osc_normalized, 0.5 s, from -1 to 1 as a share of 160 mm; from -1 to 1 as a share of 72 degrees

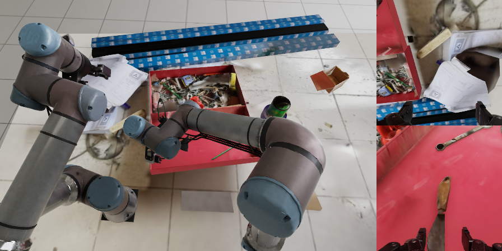R 246 118 105, 21 -31 -93, -75 -66 6, 54. L 371 388 410, 46 2 -89, -1 100 2, 88. Camera -168 24 1023, 50 2 -87, 5 -100 1

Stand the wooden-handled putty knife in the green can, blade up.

[0.002, -0.004, -0.034, 0.001, 0.001, -0.001, -0.24, 0.000, 0.000, 0.000, 0.000, 0.000, 0.000, -1.00]
